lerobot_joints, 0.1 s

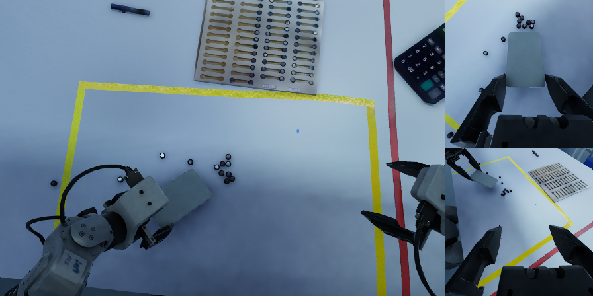R joints -14 -96 43 3 67 -18 48, 243 -230 131, 39 68 -62, 86 -51 -1, 79. L joints -12 48 -9 -49 -20 84 -34, 210 114 57, 33 -44 -83, -78 -63 3, 62. Camera 159 2 691, 25 1 -97, 3 -100 -1
{"right_j1.pos": -14.2, "right_j2.pos": -96.0, "right_j3.pos": 43.5, "right_j4.pos": 3.0, "right_j5.pos": 67.4, "right_j6.pos": -18.2, "right_j7.pos": 48.1, "right_grip.pos": 100, "left_j1.pos": -12.4, "left_j2.pos": 48.4, "left_j3.pos": -9.5, "left_j4.pos": -48.6, "left_j5.pos": -19.8, "left_j6.pos": 84.1, "left_j7.pos": -33.8, "left_grip.pos": 78}

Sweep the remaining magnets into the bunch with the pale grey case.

{"right_j1.pos": -14.2, "right_j2.pos": -96.0, "right_j3.pos": 43.5, "right_j4.pos": 3.0, "right_j5.pos": 67.4, "right_j6.pos": -18.2, "right_j7.pos": 48.1, "right_grip.pos": 100, "left_j1.pos": -13.1, "left_j2.pos": 48.6, "left_j3.pos": -10.0, "left_j4.pos": -49.0, "left_j5.pos": -19.5, "left_j6.pos": 83.5, "left_j7.pos": -33.8, "left_grip.pos": 26}
